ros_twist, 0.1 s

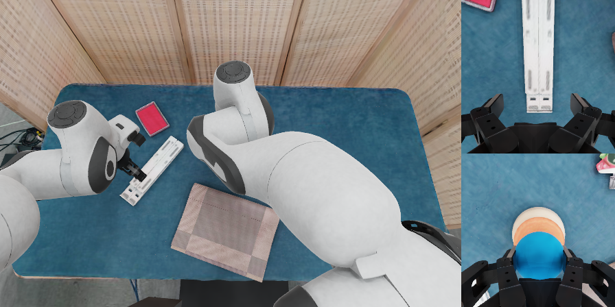R 591 14 122, 0 -1 -100, -68 -73 1, 51. L 469 312 127, 0 0 -100, -51 -86 0, 85. Camera 249 -6 873, 37 3 -93, 8 -100 0

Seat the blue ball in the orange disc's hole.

right_twist: {linear: {x: 0.004, y: -0.003, z: -0.050}, angular: {x: 0.00, y: 0.00, z: 0.00}}
right_gripper: {position: 0.011}
left_twist: {linear: {x: 0.000, y: 0.000, z: 0.000}, angular: {x: 0.00, y: 0.00, z: 0.00}}
left_gripper: {position: 0.085}
